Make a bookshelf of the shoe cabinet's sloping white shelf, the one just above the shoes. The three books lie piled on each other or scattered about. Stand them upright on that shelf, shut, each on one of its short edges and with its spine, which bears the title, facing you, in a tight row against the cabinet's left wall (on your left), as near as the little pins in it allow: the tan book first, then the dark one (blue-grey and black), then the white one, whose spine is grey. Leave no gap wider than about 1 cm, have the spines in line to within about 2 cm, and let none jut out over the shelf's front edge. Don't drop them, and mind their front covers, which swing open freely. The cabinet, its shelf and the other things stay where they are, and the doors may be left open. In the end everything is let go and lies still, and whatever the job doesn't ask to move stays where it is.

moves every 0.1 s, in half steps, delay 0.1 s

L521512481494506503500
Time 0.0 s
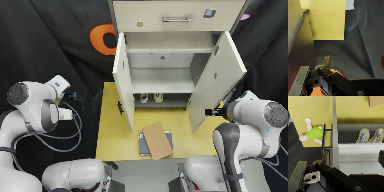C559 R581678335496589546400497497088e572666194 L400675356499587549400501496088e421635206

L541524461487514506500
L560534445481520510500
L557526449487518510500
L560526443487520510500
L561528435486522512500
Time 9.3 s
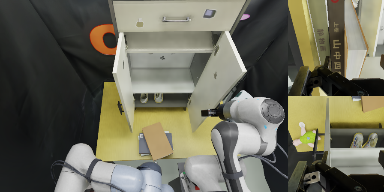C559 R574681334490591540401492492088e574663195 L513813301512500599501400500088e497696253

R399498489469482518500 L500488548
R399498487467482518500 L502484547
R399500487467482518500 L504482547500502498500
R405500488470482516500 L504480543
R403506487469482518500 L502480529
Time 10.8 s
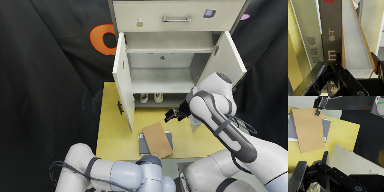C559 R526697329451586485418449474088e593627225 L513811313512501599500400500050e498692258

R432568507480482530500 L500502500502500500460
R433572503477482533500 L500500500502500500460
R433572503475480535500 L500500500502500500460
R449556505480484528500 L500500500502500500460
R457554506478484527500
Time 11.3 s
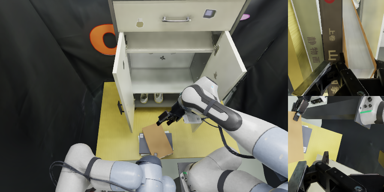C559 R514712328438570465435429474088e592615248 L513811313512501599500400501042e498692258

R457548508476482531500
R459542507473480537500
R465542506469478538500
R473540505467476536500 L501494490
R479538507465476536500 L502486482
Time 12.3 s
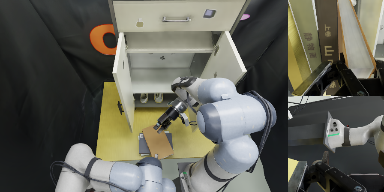C559 R508725323432520430476403495088e559614301 L514808309516501599500400501041e497689256

R493510507483490520500 L488390472500492500490
R493506507485490520500 L477384473500488498490
R495502505483490522500 L468382470501484496490
R496498503481490526500 L457380462499480496490
R495500505483494522500 L464398469499482496490
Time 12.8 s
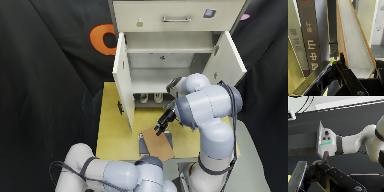C559 R507728322436506423486401504088e548623314 L513797302513504599499400504041e496677255

R497504508490496515500 L460398465497480494490
R497502510495500509500 L457396462497478492490
R494494511497502508500 L447392457495474491490
R495486509499502506500 L456406468497478492490
R495484509499502506500 L456402468497478492490
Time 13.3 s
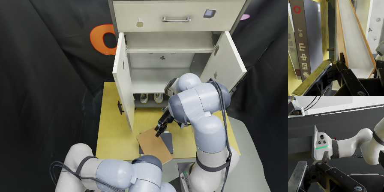C559 R507729322439498421492401509088e544629321 L506784292503509600495401510041e493663254

R495488507 L454400466495476491490
R496492503 L447394461493472491490
R498496502 L456408470495478491490
L459400470497478494490
L457396470497476494490
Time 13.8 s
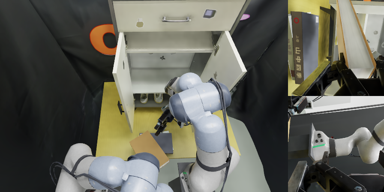C559 R507728323438496421494401510088e545629321 L501775285494514599490402514041e489653255

L450388465497472496490
L461402475499478496490
L466392481500478498490
L465386487504478503490
L461376487503474506490
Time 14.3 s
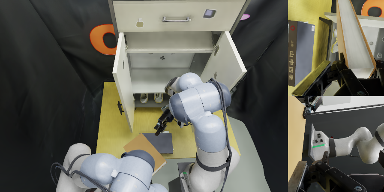C559 R507728323438496421494401510088e545629321 L494762278483518597484402515041e482642255

L471392492503480508490
L478388501504480513490
L481380510506480515490
L478374513508478519490
L480390512504480517490
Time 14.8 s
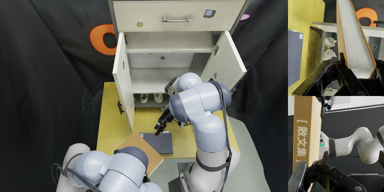C559 R507728323438496421494401510088e545629321 L491747278473514595487401511041e476634256

L486398512502480514490
L488408513500482512490
L488414513501484510490
L488422513499484510490
L489428509499486508490
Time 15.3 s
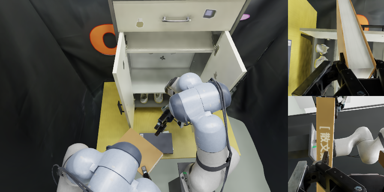C559 R507728323438496421494401510088e545629321 L491737280466512593490401509041e471629258

L487434506499488508490
L487438506499488508490
L487440504501490508490
L487440504501490508490
L487440504501490510490
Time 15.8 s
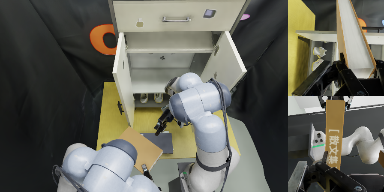C559 R507728323438496421494401509088e545629321 L491732282462511592491401509041e468626259

L488446502499490508490
L488452500499490508490
L488456500499492506490
L488460498499492506490
L488460498499492506490
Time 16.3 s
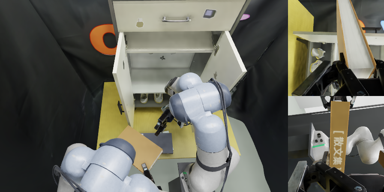C559 R507728323438496421494401509088e545629321 L491730282461511592492401508041e467625260

L488460498499492508490
L490464499499494506490
L496474499
L498488500
hold
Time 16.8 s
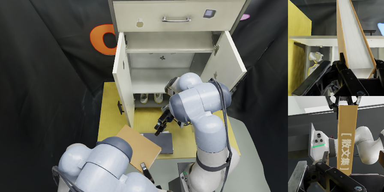C559 R507728323438496421494401509088e545629321 L490725282458510590494401509041e465623260

L498506500
L498508500
L500508500
L502508498
L502508498
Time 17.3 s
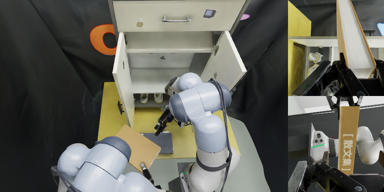C559 R507728323438496421494401510088e544628320 L489725282458510590495400508041e464623260

L504508499
R482500482 L504508499
R464500463498498498500 L504506499
R448500447 L504506499
R438502437498496498500 L504504499
R438502437 L506502499
R444502446 L506500499
R455502458498498498500 L506500499
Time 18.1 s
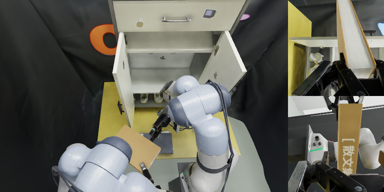C559 R497728313440495420494401511088e542626317 L489725282458510590496401509041e464623260

R471500476 L504500501
R476500483
R477502487
R477502487
R478502485
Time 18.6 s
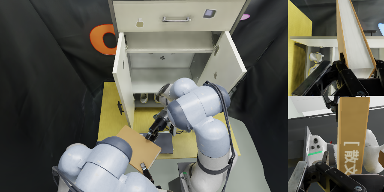C559 R493727308441494420494401512088e541625314 L490726282458510590495401509041e465624260

R478502485
R478502485501500496500
R477502487
R479502489
R485502494
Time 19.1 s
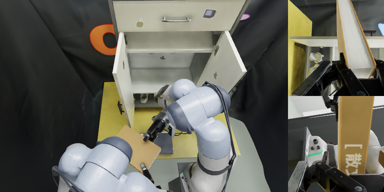C559 R491727306441494419493401512088e541624313 L490726282458510590495401509041e465624260

R488502496
R490504501
R492504501
R492504501
R492504501
R492502501500500500460
R494500501500500500460
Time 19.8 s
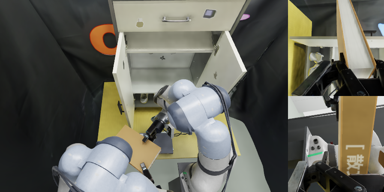C559 R490728305441495420492401512088e541624312 L490726282458510590495401509041e465624260

R498500502500500500460
R500500502500500500460
R500500502500500500460
R500498502500500500460
R500496502498500502460
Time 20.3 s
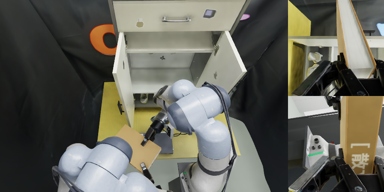C559 R489728305441496420492401511040e541624312 L490725282458509590495400508041e465624260

R500496502498500502460
R500496502498500502460
R500496502
R500496502
R500496502
R500496502
R500496502
R500496502
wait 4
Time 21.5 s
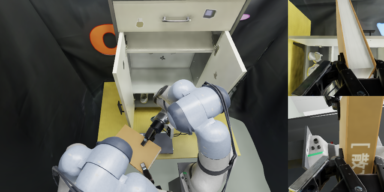C559 R489728305441495420492401512040e541624312 L490725282458509590495400508041e465624260

hold
hold
L500502500498500500534
L500502500498500500534
L500502500498500500534
L500502500498500500527
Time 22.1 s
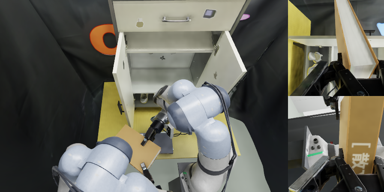C559 R489728305440495420492401512039e541624313 L490725282458509590495400508062e465624260

L500502498498500500513
hold
hold
hold
hold
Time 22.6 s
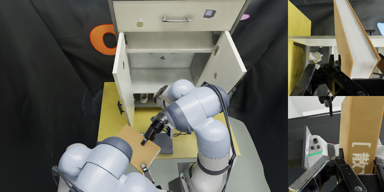C559 R489728305441494420492401513039e540625313 L490725282458510590495400508075e465624260

hold
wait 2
L512496473
L523494445
L535490420
L526492425
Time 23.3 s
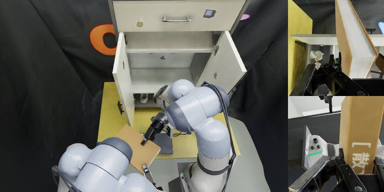C559 R489728305441494420492401513039e540625313 L493724279460512591493401510075e465624259

L527500417501494504500
L527508415503492506500
L532510409503490506500
L522514426503488506500
L508546451503492506500
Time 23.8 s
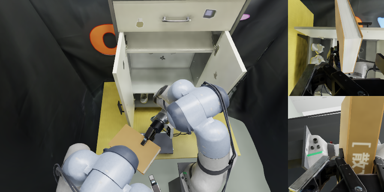C559 R489728305441494420493401513039e540625313 L502722265463512592492401510075e470628254

L497576475505496507500
L491596493505500505500
L485612504508504501500
L487616510508508497500
L484614514508510497500
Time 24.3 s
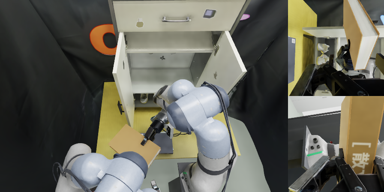C559 R489728305441494420493401512039e540625313 L502733263464512593496401511075e476635252

L484586512508508497500
R506502497508492497490 L482584514507510495500
R512506498517486496490 L482586518507512493500
R516510498525478495490 L479596519507514493500
R512512502523480495490 L478578517507512495500
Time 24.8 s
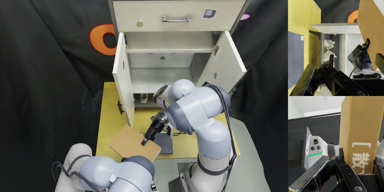C559 R491728305444498417492401508039e541623312 L501751266471512595495401511075e483644250

R510512503525478495490 L475582519507512495500
R512516502525478495490 L475588521507514495500
R516520502529476494490 L477598525507514495500
R512520504523480495490 L477580521507512495500
R512518504525480495490 L477584525509512495494
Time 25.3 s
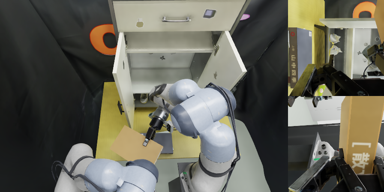C559 R493729305454510412491401494039e543620308 L499765269478511597496401510075e487652248

R513518506525478495490 L478588527509512495494
R515520506529474494490 L480598532509514495494
R511516508523480495490 L481580526509510495500
R509514509525480495490 L484582528508510497500
R511514511527478495490 L490586533510510497500
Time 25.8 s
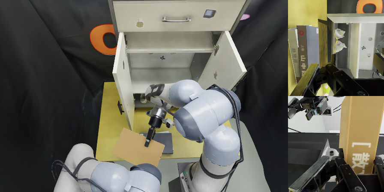C559 R495730305464522409491402480039e545618304 L497778274486509599497400509069e490662246

R516516514529476496490 L495594540510512497500
R510514513523480495490 L492580531510508497500
R510510517525480495490 L493582537510508499492
R513510522527478495490 L501584542512508500492
R517510526529476496490 L506590549512508500492
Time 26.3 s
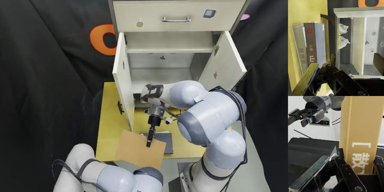C559 R498731306475533409493406467039e547616300 L498789280491506599499400506066e493672244

R511508524523482495490 L501574540510506499500
R512504530525482497490 L501580540510504501500
R516504534525480495490 L503584541508504501500
R521502541529478496490 L508592545508504501500
R511502536525482495490 L503578537506504501500
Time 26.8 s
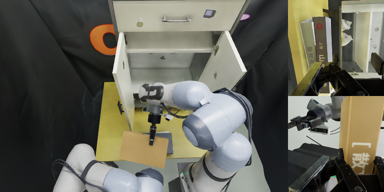C559 R503731310488547413497412453039e551614297 L501803288495502600500400502061e495685244

R513498540525482497490 L501582538506502501500
R514498544527480495490 L501588538
R522496551529476496490 L504596543
R512498544525482497490 L502580534
R519492557529478498490 L493558525506502501500
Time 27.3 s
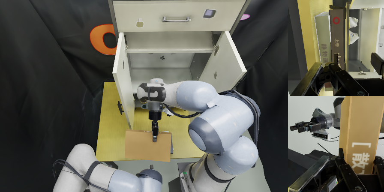C559 R508730315499559419502419441039e554612293 L505815295495502600500400502061e495696245

R527488572535472496490 L488536513
R522490563529476498490 L487522506
R521484571530476500490 L487514504
R526482578532472500490 L487510504
R523486574530474500490 L485510506
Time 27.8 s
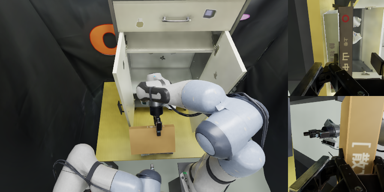C559 R514728324509569429509428431039e558610290 L505819296495502600500400502061e494701245

R524482580532474500490 L485510508e492516485
R527478586532472500490 L487508506e494514485
R525480584530474500490 L492506503
R527476590532472500490 L494504497
R528474594532470500490 L496502497
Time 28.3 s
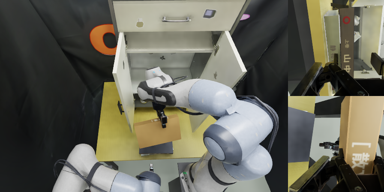C559 R522725337521581446520442421039e563609286 L504820297498499600502400499061e494703244

R526474592530472500490 L496498497499496496500
R526470596532470500490 L494498501498494498500
R525468602536468501490 L492496501
R517472587530474502490 L490496501
R513470588532470502490 L492496501
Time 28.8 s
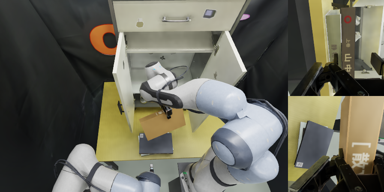C559 R529720351530589466534456416039e567608283 L504820296497499600501400499061e493703243

R510468590536466501490 L496496499
R508466596541460497490 L498496500e497492490
R504464593543458498490 L500496500e497492490
R495464584545456498490 L502494500
R490464579545456498490 L504494499
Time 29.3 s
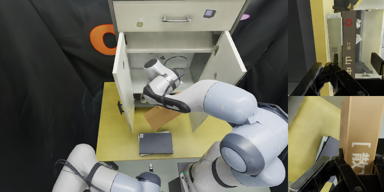C559 R533715364536593489548472417039e572608279 L503821297494500600500400500061e493703243

R484464573545456498490 L501494496
R479464568543456498490 L498496498
R472464563545456498490
R466464558545456496490
R459462553545458496490
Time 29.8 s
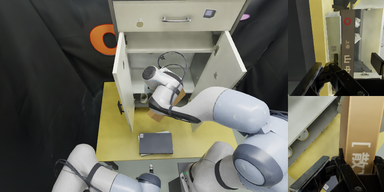C559 R533710375538590522567489427039e578608273 L503820296495500600500400500061e493703242

R455462549545458496490
R450462544545458496490
R446462541545456496490
R443462537545456496490
R439462532543456496490
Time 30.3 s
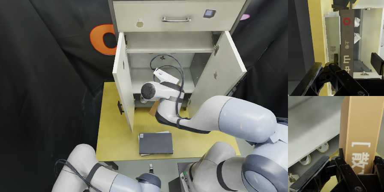C559 R528705383534578553583502444039e581609268 L503820296496500600500400500061e493702242

R436462530543456496490 Le497500490
R432462527543456496490 Le497500490
R432462527541458497490
R434466524535462496490
R441470521529468498490
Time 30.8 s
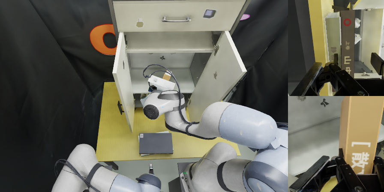C559 R520701388520557580594510469039e582609265 L503820297495500600501400500061e493702241

R447472519525472497490
R449476518520476499490
R451480518516478498490
R454484516514478498490
R453486518514478498490
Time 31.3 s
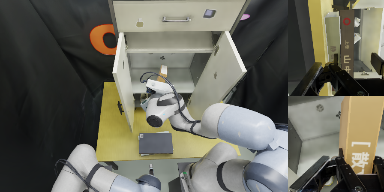C559 R516697390512546588597511481039e581609264 L503820296496500600501400500061e493702240

R453488518512480498490
R458492515508484499490
R460496513504488501490
R462500511502490500490
R464500511500490500490
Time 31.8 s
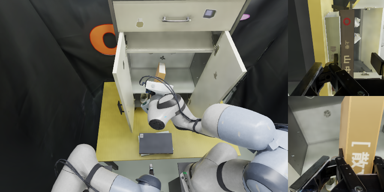C559 R515696391509541591598511486039e581609264 L503820296495500600501400500061e493702240

R464500511500490500490
R466500512500490500490
R470500512500492500490
R476498513
R484498512
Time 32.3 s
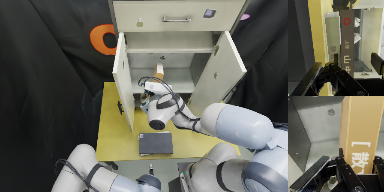C559 R512696391505541591599511489039e580609265 L503820296495500600501400500061e493702240

R491498507
R497498504
hold
R504498497
R504498497
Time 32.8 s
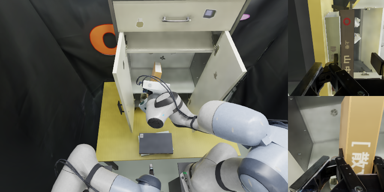C559 R510696393505541591599511490039e578608267 L503820296495500600501400500061e493702240

R505498495
R493486505510492499490
R482476514518486498490
R473474523523480497490
R470478530523480495490
R465486538523480495490
R464492548523480493490
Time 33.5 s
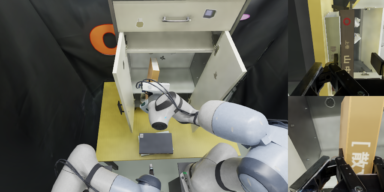C559 R506692396494529596599510503039e577608268 L503820296495500600501400500061e493702240

R460500559523482493490
R458504571523484495490
R457512585521486495490
R456520593519488496490
R466520576514492498490
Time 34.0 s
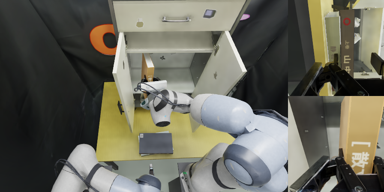C559 R498691407480515597598504519039e569608277 L503820296495500600501400500061e493702240

R470526579510496497490
R473530583506498499490
R481522566
R484526577
R485532583
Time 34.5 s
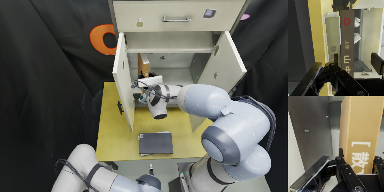C559 R493696418477512597597503523039e560610288 L503820296495500600501400500061e493702240

R489524567
R486532575
R483536581
R487528567
R487530571
